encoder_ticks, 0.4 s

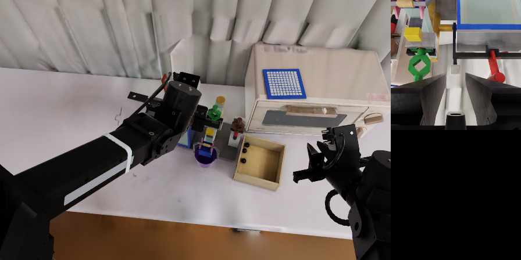R joints -14 58 34 -8 -25 -14, 328 -244 252, 83 24 -50, -27 96 0, 22. L joints -34 99 67 -9 -14 -10, 433 37 214, 72 -17 -67, 23 97 0, 28. Camera 38 2 822, 48 3 -87, 6 -100 0
1891,2705,2435,1957,1758,1886,22,1663,3172,2810,1943,1885,1932,28

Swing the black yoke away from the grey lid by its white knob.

1891,2705,2435,1957,1758,1886,22,1672,3224,2830,1973,1893,1939,27
